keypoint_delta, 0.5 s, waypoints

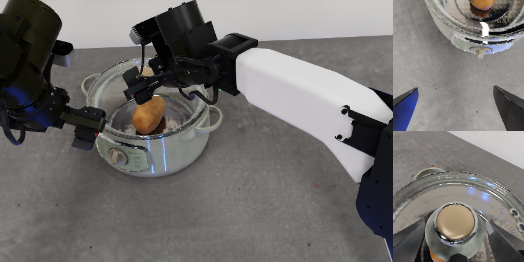R -91 426 528, -54 60 60, 75 0 67, 65. L -201 411 370, 4 94 35, 96 6 -28, 78. Camera 610, 0 74 68, 100 0 0

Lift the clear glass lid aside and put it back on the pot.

R493506507549501542453501456 L500501499505500502496500503
